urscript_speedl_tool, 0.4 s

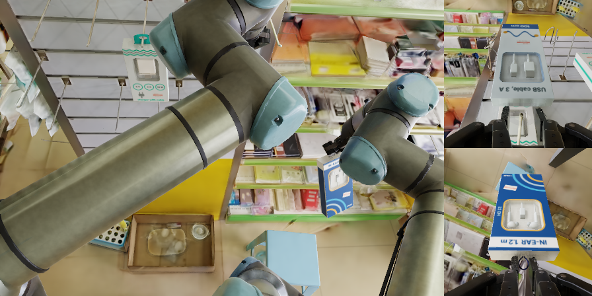R 351 676 432, -1 97 24, -90 10 -42, 15. L 62 478 555, -3 84 54, -100 0 -6, 34. Camera 2081, 8 85 53, 100 -9 0

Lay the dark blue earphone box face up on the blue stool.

speedl(in_tool([0.097, 0.028, 0.270, 0.07, 0.30, -0.40]), a=5) # right
rq_move(255) # right
speedl(in_tool([-0.032, -0.002, 0.028, 0.00, -0.32, 0.00]), a=5) # left
rq_move(254) # left
